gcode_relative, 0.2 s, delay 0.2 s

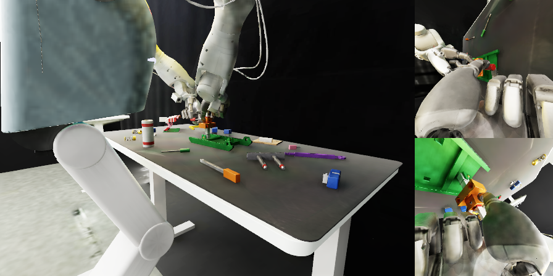R 465 37 96, -2 49 -87, -100 -5 -1, 25, tips -36 -79 201, -33 -110 201, -18 -75 101, 2 -78 93, 20 -85 82. L 457 132 92, -71 -56 -43, 50 3 -87, 11, tips -41 90 191, -42 110 193, -21 77 100, 0 79 94, 18 86 83. Camera -139 -683 200, 63 75 -19, 77 -64 0

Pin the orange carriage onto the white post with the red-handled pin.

T1 G91 G1 X0.3 Y-0.1 Z0.3 A0.0 B0.0 C0.0 S0.0
T2 G91 G1 X0.0 Y0.0 Z0.0 A0.0 B0.0 C0.0 S0.0
